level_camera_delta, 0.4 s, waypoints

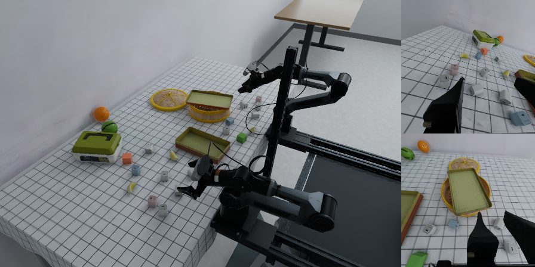R 212 711 1293, -66 63 41, 48 -7 87, 44. L -45 759 731, -84 37 40, 33 -24 91, 100. Camera 875, 0 61 79, 100 -1 0

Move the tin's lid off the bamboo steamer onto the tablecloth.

R408498561484481469491
